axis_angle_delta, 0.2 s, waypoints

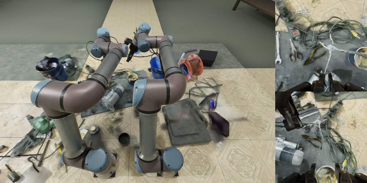R 730 58 344, 15 41 -90, 98 -20 7, 40. L 680 208 303, 12 3 -99, 19 -98 0, 10. Camera -124 -8 948, 63 -1 -77, -1 -100 0

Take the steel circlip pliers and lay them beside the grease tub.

right position: 0.2 4.8 -1.2; rotation: 0.29 0.60 -0.75 5.6; gripper: 4.1
left position: 0.0 0.0 0.0; rotation: 0.23 0.57 -0.79 0.1; gripper: 0.0
